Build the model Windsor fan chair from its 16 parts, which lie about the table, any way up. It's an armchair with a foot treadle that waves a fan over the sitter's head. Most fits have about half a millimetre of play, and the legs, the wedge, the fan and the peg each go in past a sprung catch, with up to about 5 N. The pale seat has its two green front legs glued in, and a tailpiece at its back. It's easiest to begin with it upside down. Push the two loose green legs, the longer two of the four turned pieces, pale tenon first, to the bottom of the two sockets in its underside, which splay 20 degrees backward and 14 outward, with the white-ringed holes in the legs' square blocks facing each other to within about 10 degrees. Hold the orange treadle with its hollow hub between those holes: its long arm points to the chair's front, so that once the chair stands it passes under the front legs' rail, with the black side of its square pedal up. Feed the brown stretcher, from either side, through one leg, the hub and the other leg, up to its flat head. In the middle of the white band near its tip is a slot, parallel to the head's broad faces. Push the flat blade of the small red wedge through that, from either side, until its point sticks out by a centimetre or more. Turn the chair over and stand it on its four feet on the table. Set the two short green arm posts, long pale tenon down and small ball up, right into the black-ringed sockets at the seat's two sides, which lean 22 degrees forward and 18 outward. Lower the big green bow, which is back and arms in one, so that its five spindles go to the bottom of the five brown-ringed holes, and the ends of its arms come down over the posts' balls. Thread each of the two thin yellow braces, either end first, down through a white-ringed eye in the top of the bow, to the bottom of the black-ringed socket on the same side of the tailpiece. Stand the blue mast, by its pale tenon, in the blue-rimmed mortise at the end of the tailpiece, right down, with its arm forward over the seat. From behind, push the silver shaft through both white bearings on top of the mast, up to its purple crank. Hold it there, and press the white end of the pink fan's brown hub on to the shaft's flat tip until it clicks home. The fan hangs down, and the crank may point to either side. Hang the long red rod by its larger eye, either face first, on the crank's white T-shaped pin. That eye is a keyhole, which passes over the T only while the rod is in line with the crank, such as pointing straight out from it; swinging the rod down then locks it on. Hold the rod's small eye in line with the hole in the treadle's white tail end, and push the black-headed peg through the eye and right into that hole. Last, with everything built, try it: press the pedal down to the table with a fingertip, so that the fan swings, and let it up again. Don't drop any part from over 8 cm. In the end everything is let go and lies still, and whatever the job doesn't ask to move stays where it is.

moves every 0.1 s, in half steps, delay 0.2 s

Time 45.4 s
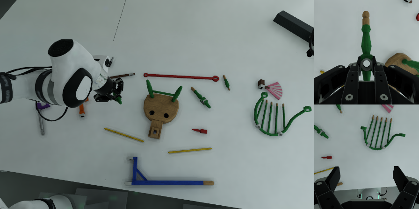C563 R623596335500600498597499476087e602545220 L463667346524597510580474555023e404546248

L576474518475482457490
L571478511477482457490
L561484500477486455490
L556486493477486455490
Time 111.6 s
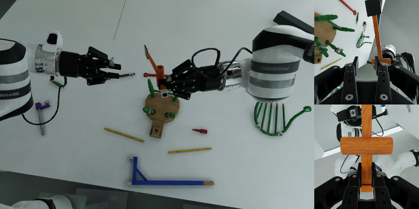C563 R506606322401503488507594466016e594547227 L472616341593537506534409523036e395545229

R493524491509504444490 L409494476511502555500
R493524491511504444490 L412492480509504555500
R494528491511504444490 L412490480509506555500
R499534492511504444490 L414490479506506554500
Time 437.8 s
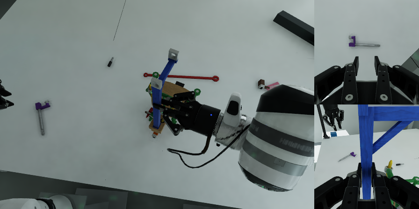C563 R503608308413518546546500589016e610544192 L384625320487598516535520408035e407558191

L462546500505558519500
L464548504505558519500
L467550507505558519500
L469554511505558519500
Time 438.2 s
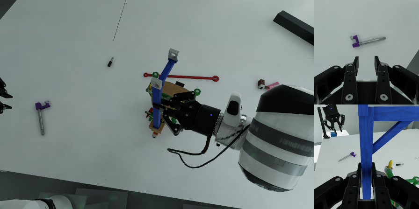C563 R503608308413518546546500589016e610544192 L379630321485597519510521403035e403558190

L470556515503558520500
L471560521501558520500
L472562525501558520500
L472566531499558520500e460478539
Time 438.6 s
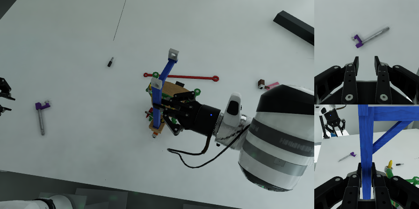C563 R503608308413518546546500589016e610544192 L374638324483595526478522405035e399558190

L473570535499558520500e458474551
L476572538499558518500
L478574542497558519500
L479576544497558519500
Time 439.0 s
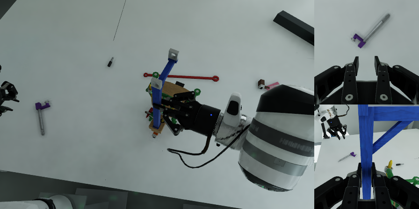C563 R503608308413518546546500589016e610544192 L369646327481594530454518413035e395556194

L479578546497556519500
L479582548497556519500
L480584552499558520500
L480582552499552518500
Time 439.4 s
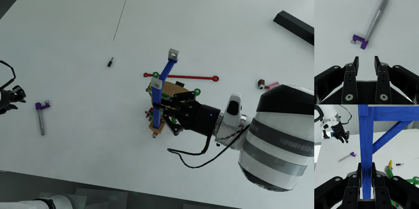C563 R503608308413518546546500589016e610544192 L366656333482592534430512429035e391551205

L482574551499544516500
L483562547498536514500
L486540539500526512500
L489532532499518508500
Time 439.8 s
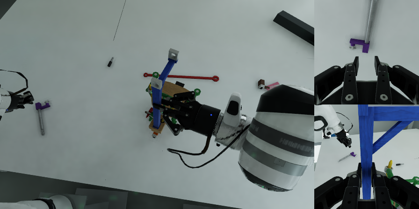C563 R503608308413518546546500589016e610544192 L364668339484591538414506449035e389546222

L492524524501514506500
L493520519501512506500
L493518517503510504500
L492518515503510504500
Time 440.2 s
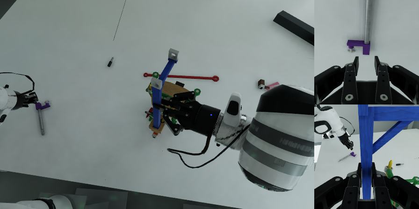C563 R503608308413518546546500589016e610544192 L363675344484591538410502457035e389546236

L492516513503508504500
L494516513503508504500
L494516511503506504500
L494514511
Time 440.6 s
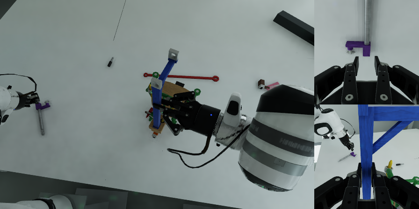C563 R503608308413518546546500589016e610544192 L362678345485591538409502459035e389546241

L493508507
L497504507
L499498506
L501496508
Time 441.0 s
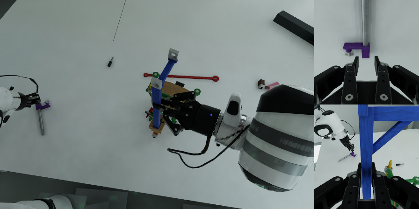C563 R503608308413518546546500589016e610544192 L361680346484591539408501462035e390546245

L501496506
L501496506
L501498504
hold
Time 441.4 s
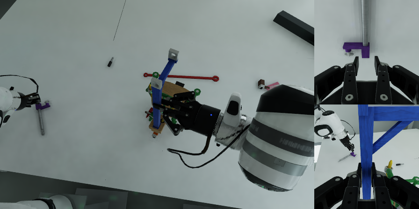C563 R503608308413518546546500589016e610544192 L361680346484591539408500462035e390546246

hold
hold
hold
hold
